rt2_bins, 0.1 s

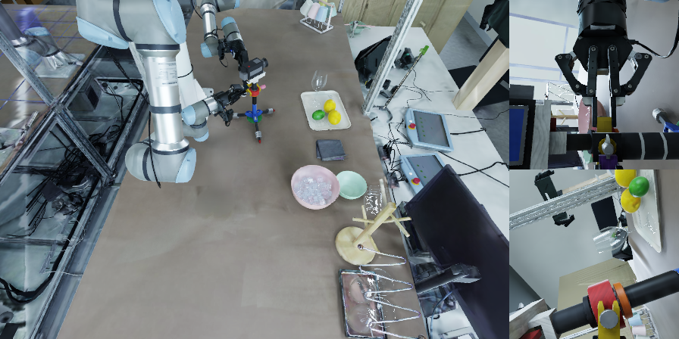R 338 -128 220, 76 65 0, -22 27 -94, 18. L 342 -43 242, 37 -87 -33, -21 26 -94, 15. Camera 439 -1150 1009, -3 58 -82, 100 6 0

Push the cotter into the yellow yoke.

0 128 128 128 128 128 128 255 128 128 128 128 128 128 255
